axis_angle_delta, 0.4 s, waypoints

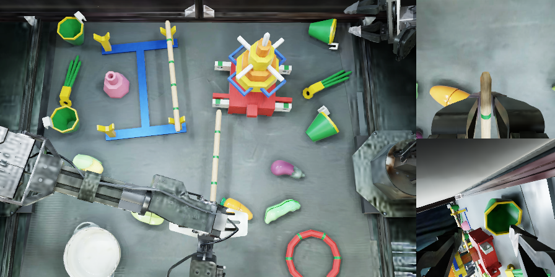R 376 -377 79, 13 88 -45, -30 -40 -87, 58. L -109 -32 61, 1 -5 -100, 7 100 -5, 9. Camera -151 -21 908, 26 0 -97, 0 -100 0

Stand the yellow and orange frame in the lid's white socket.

right position: 0.0 0.0 0.0; gripper: 5.7
left position: 1.1 0.1 -2.0; rotation: 0.94 -0.06 0.32 1.4; gripper: 0.0
